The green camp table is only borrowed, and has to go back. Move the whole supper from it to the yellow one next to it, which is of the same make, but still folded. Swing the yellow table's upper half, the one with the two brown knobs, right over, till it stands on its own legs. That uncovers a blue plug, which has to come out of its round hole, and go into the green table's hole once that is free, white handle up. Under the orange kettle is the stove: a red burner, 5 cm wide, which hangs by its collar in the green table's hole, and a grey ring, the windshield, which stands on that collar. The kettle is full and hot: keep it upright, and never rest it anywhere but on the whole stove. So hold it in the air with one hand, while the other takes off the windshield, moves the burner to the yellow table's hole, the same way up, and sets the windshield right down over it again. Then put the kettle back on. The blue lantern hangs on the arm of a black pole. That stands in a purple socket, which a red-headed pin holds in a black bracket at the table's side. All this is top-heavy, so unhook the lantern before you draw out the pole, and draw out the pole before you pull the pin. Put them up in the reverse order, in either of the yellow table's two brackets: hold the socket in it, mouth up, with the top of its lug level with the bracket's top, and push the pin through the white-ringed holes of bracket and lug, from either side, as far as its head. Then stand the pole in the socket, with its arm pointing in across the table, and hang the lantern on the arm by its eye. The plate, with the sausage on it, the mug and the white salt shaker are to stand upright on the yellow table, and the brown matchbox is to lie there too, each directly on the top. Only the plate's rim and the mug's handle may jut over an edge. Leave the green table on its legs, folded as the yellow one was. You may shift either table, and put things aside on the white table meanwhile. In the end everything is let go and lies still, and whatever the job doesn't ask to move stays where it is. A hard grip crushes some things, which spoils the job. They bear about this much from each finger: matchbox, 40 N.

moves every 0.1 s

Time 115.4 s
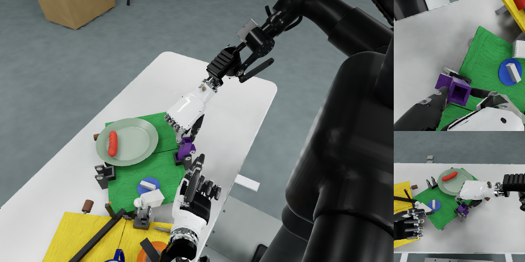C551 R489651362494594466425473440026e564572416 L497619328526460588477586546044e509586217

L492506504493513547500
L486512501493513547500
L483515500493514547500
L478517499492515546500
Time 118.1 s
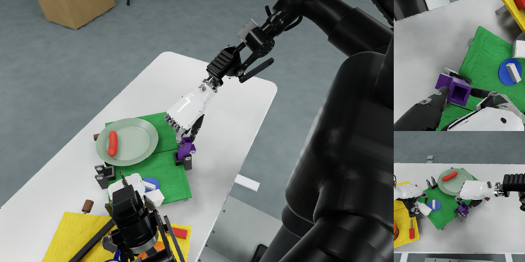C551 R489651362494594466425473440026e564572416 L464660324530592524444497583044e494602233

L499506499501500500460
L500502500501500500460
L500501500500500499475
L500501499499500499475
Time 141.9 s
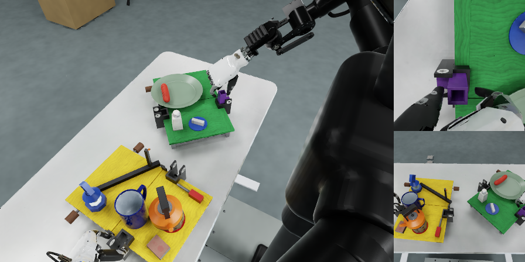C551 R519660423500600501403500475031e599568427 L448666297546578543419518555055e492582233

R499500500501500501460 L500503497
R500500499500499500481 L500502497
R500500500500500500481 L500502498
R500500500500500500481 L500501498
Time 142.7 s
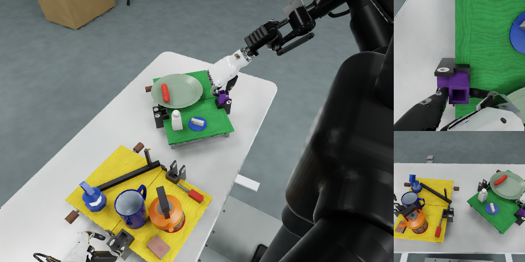C551 R519660423500600501403500475023e599568427 L446659295548577542419520555055e493579232

L495456518505497497492
L502452535508495494492
L513456546511497491486
L519460548513498490488
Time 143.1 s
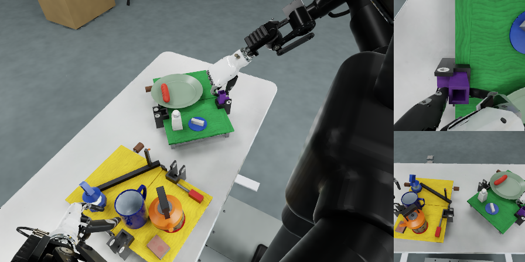C551 R519660423500600501403500475023e599568427 L448641309553565554418523552044e493576232

L523466550514499488500
L525468550515499487500
L527470550516499485500
L527470550517498484500
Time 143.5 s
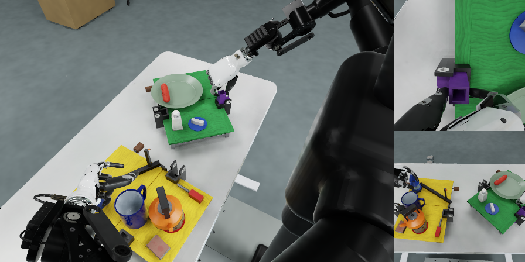C551 R519660423500600501403500475023e599568427 L459627329562538569422528556042e490577235

L526470550518496482500
L525470550519495480500
L523470550520492475500
L522470549520489470500
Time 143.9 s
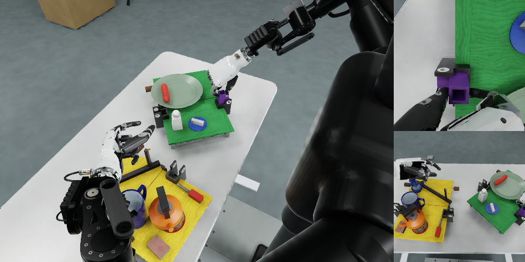C551 R519660423500600501403500475023e599568427 L467612350558494581426537556042e487581240

L519477544518487465500
L516482539517485461500
L514495529512485458500
L515505521508487456500
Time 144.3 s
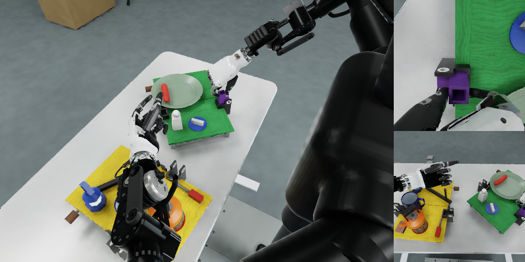C551 R519660423500600501403500475023e599568427 L471606364520452585444565551042e484590246

L516515512504489455500
L519520506503492454500
L520526498501494454500
L522529492500496454500
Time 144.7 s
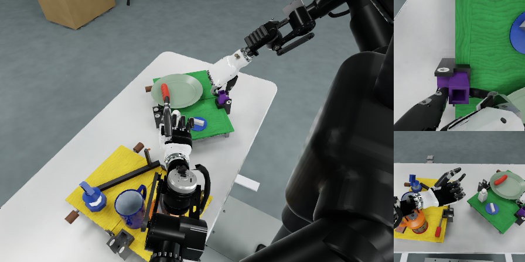C551 R519660423500600501403500475023e599568427 L478615366474451584492587548042e486599246

L523532485501497453500
L524533480502497453500
L521537473503495454500
L518539468505493454500
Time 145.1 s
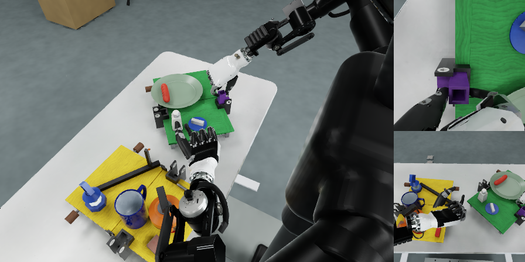C551 R519660423500600501403500475023e599568427 L487629357444477580547570554042e492605239

L517542464505491456500
L516543462505490458500
L516546459504488461500
L514548457503485465500
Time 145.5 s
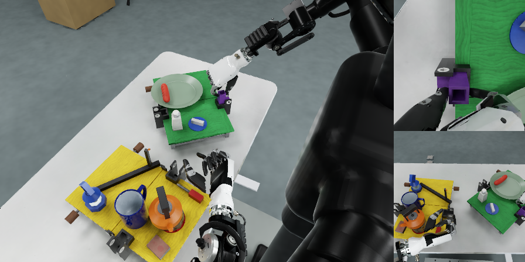C551 R519660423500600501403500475023e599568427 L493646342428509568568529568042e501609229

L514546459502485468500
L514543462502486470500
L510531472502490479500
L507521482501493487500
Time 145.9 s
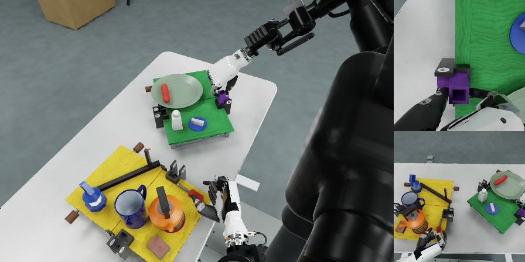C551 R519660423500600501403500475023e599568427 L497660328425534556561502579042e509612223

L504510492500497494500
L502503497
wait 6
R500498500
R500495500
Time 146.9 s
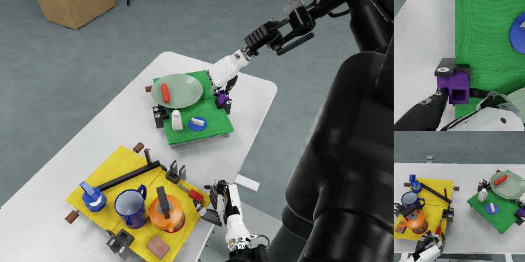C551 R519660423500600501403500475023e599568427 L498662327425537555560501580041e511612223

R500493500
R500500500
R500500500
hold
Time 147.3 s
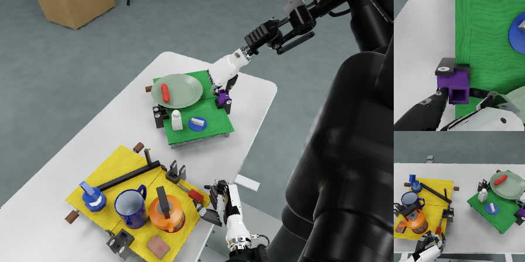C551 R519659423500600501403500475023e599567427 L498662327425537555560500580041e511612223

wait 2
R499498500 L499502500
R499497500 L499504501
R499496500 L498506501
R499495500 L498506502
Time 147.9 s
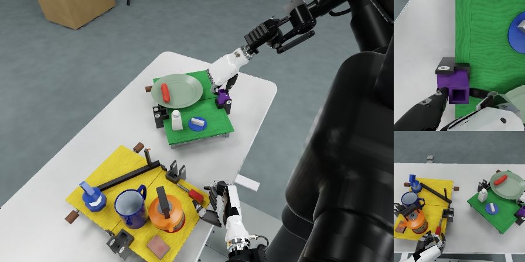C551 R519658423500600501403500475023e600567427 L498664327425537555560500580041e511613223

R499495500 L497505502
R499495500 L497505502
R499495500 L497506502e507507500
R499496500 L498505502e508507499
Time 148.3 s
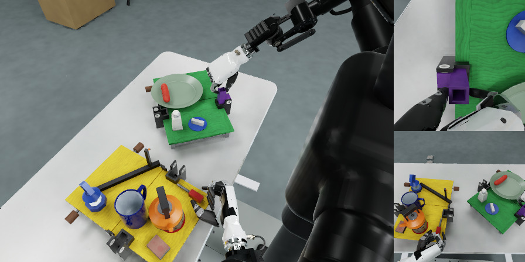C551 R519656423500600501403500475023e600566427 L497665328425536556560500580041e512615224

R499495500 L499507500
R499493499 L499507501
R499494499 L499506501
R499494500 L499505501
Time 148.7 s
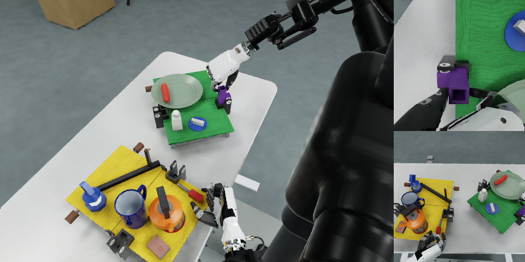C551 R519654423500600501403500475023e601566427 L496668328425537555559500580041e513616224

R499493500 L499505501
R499493500 L499505502
R500493499 L500504502e508506499
R500492499 L500504501e509506499
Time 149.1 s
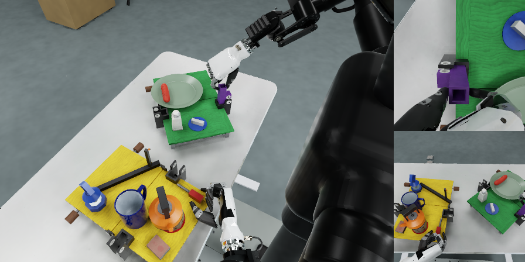C551 R519652423500600501403500475023e602565427 L496669328425537556560500580041e514618224

R499492500 L500506499
R499493500 L500504500
R499493500
R499493499
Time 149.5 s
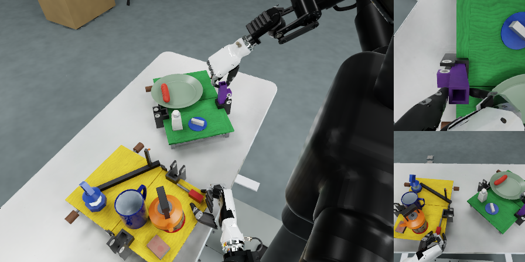C551 R519649423500600501403501475023e603564426 L496670328425537555560500580041e516619224

R499492500
R499492500 Le507503498
R499492500 Le508503498
R498493499 L501502499
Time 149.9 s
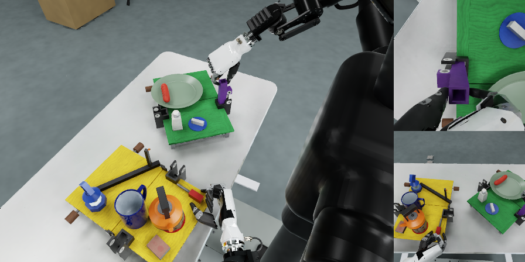C551 R519647423500600501403501475023e604563426 L496670328425537555560500580041e517620224

R498493499
R499493499
R499492499
R499492500
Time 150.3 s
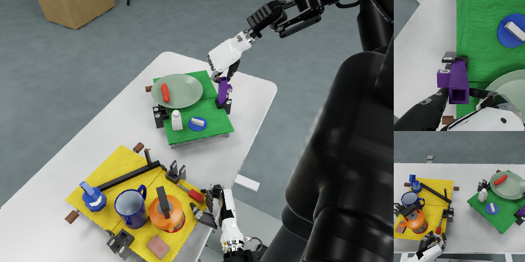C551 R519644423500600501403501475023e605562426 L496670328425537555560500580041e517620224

R499492500
R499493500 Le508502498
R499492499 Le508503498
R499492499
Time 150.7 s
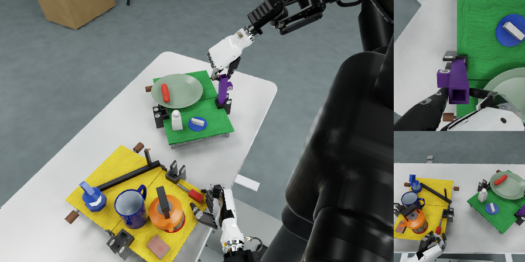C551 R519642423500600501403501475023e606562425 L496671328425537555560500580041e519620223

R499492499
R499493500
R499493500
R499493500
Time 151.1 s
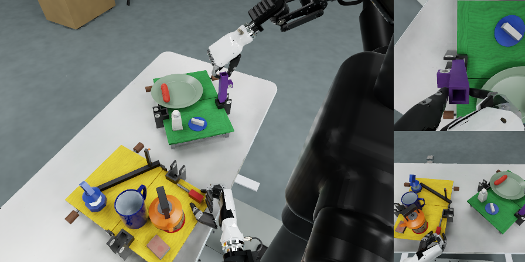C551 R519639423500600501403501475023e607561425 L496670328425537555560500580041e519620223

R498492500
R498492500
R499492500 Le508502498
R499492500 Le508503498
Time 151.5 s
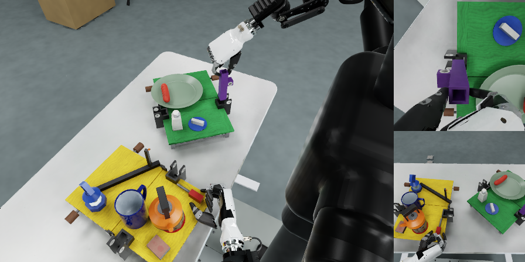C551 R519637423500600501403501475023e608560425 L496670328425537555560501580041e520621223

R499493500
R499494500
R499493500
R498495500
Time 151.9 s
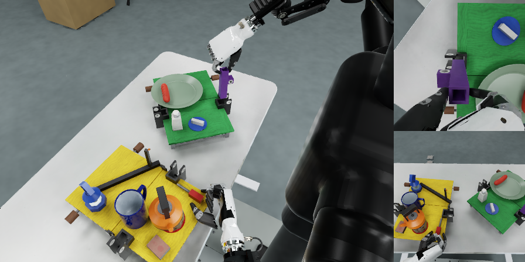C551 R519634423500600501403501475023e608560424 L496670328425537555560500580041e521621223

R498497500
R499499500
hold
hold
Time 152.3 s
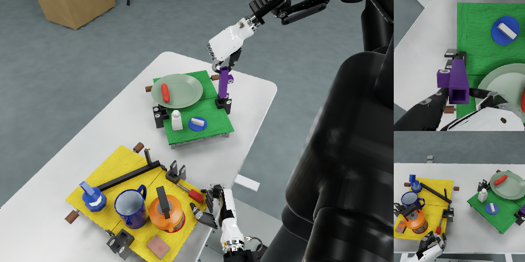C551 R519634423500600501403500475023e609560424 L496670328425537555560500580041e521621223

L500500500500500500460
L500500500500500500460
L500500500500500500488
L500500500500500500488
L500500500500500500487
R495499491500497500490
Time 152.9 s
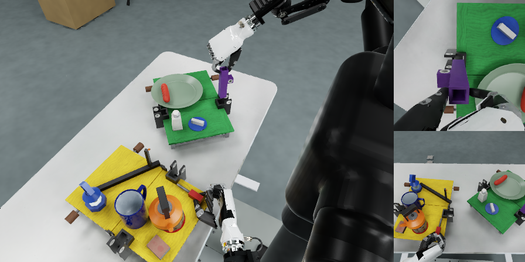C551 R519634422500600501403500474023e608560424 L496670328425537555560500580017e521621223

R490499481500494500490
R483499467500491500490
R479499458500489500490
R478500453500487499490
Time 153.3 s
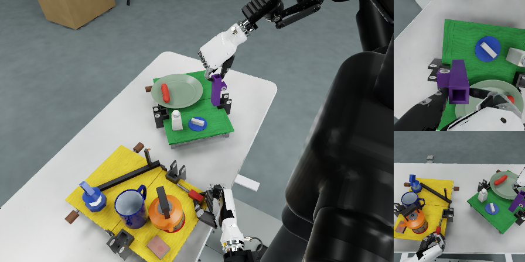C551 R511633409499600501407499462023e600559424 L496670328425537555560500580017e521621223

R478501453500487499490
R477500454501487499490 L502496499
R477500455501487499490 L503492498
R478500455500487499490 L505491501e508499496
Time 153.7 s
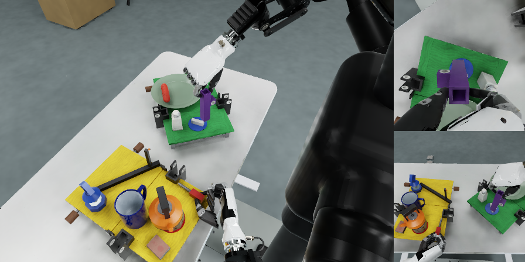C551 R502632391499600501415500447023e586557422 L497669328425537555560501580017e522621222

R478501454500487499490 L506492504500499500490e510503498
R478500454501487500490 L510495509501498499490
R478500453501487500490 L509497512501497500490
R478500453500487499490 L510498514500497499490
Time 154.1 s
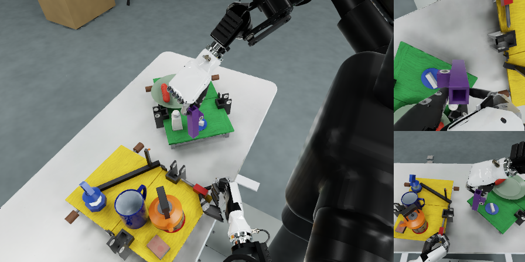C551 R492631373499600501426500433023e571557416 L500667332423537553557501582017e525623223

R478500453500487499490 L511497515500497499490
R478501453500487500490 L510497513
R478501453500487500490 L508497511501498499490
R480502458501488499490 L504498506
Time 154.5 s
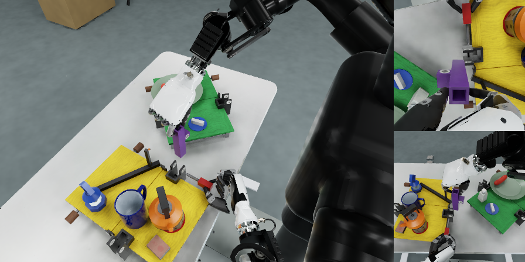C551 R483631355499600500439500421023e558559406 L503666336422537550554501584017e528627226

R482502461501489500490 L502498503
R489508476500493500490
R496514489500497499490
R500512498
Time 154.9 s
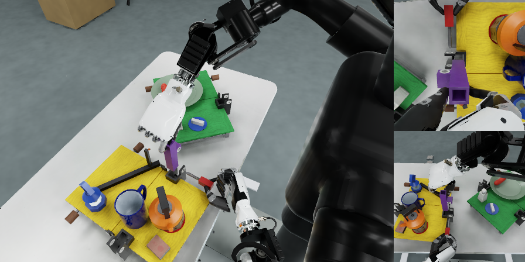C551 R479633346500600500446500416023e551562399 L503666336422538550554500584017e528628226

R501505499
hold
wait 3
R501503502
R502505502
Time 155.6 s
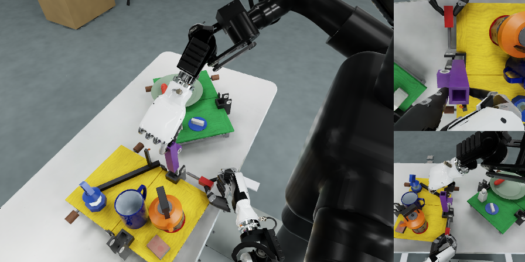C551 R479634346500600500446500416023e550562399 L503666337422538550554500584017e528628226

R502505502
R501505501
R501505501
R501506500
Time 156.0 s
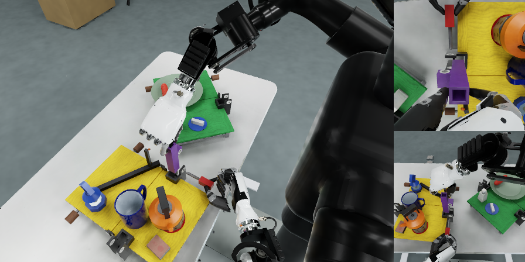C551 R479636347500600500446500416023e550563400 L503666337422537550554500584017e528628226

R501507500
R501508500
R501508500
R501506499
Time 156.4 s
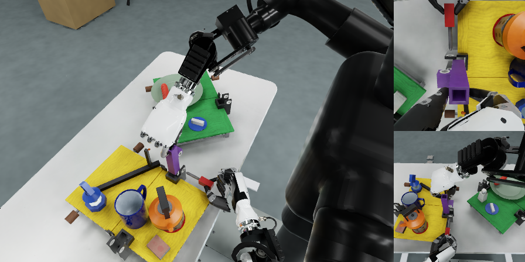C551 R479639347500600500446500416023e550565400 L503666337422537550554500584017e528628226

R501506499
R501507499
R501507500
R501506499
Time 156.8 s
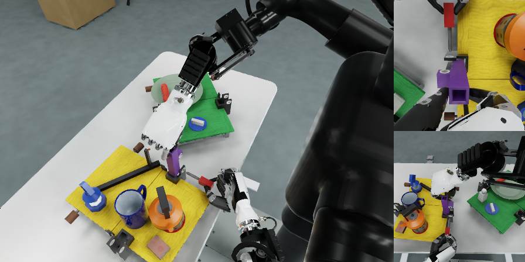C551 R479641347500600500446500416023e550566400 L503666337422537550554500584017e528628226

R500507499
R500507499
R500506500
R500506500
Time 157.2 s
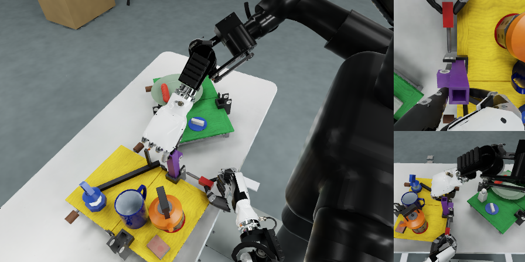C551 R479643347500600500446500416023e549567399 L503666337422537550554500584017e528628226

R500506500
R500506499
R500507499
R500506499
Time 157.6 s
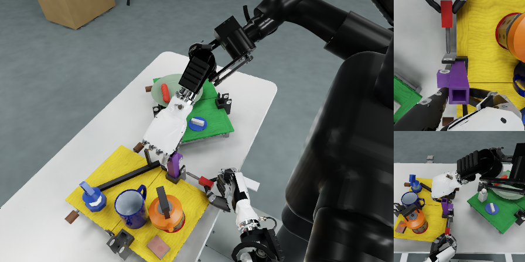C551 R479646346500600500446500416023e548568399 L503666337422538550554500584017e528628226

R500506500
R500507500
R500507500
R500506500
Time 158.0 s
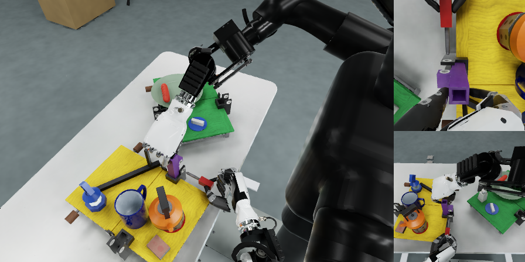C551 R479648346500600500446500416023e548570399 L503666337422538550554500584017e528628226

R500506500e500508503
R501506500e500509504
R501508501
R501507501
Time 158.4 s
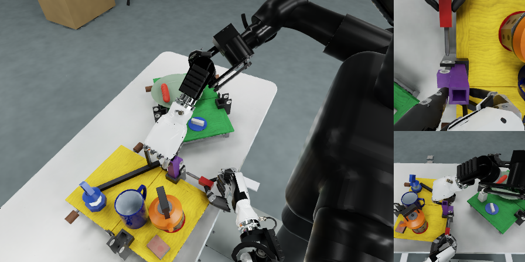C551 R479650346500600500446500416023e548573400 L503666337422538550554500584017e528628226

R500506500
R500506500
R500507500
R501507500
